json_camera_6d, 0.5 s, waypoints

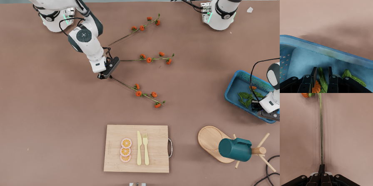R -178 -100 1152, 19 43 88, -54 80 -27, 1. L 638 87 1058, 3 34 94, -96 -24 12, 27. Camera 1059, -2 -34 -94
{"right": {"position": [-0.178, -0.100, 1.152], "rotation": [0.821, 0.422, -0.384, -0.538, 0.797, -0.274], "gripper": 0.001}, "left": {"position": [0.638, 0.087, 1.058], "rotation": [-0.270, 0.909, -0.317, -0.962, -0.245, 0.118], "gripper": 0.027}}

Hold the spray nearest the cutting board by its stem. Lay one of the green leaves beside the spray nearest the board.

{"right": {"position": [-0.178, -0.100, 1.152], "rotation": [0.823, 0.424, -0.378, -0.538, 0.796, -0.277], "gripper": 0.000}, "left": {"position": [0.638, 0.085, 1.059], "rotation": [-0.270, 0.910, -0.316, -0.962, -0.245, 0.118], "gripper": 0.000}}
